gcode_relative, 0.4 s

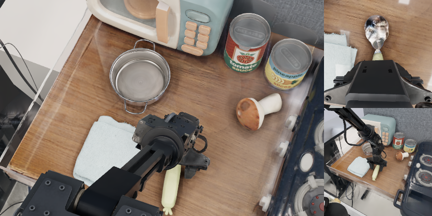R 283 18 15, 1 1 -100, 19 -98 -1, 37. Camera 61 -58 770, 37 16 -91, 39 -92 0

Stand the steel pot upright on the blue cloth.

G91 G1 X30.4 Y17.7 Z31.0 A0.2 B0.2 C-4.2 S37.6
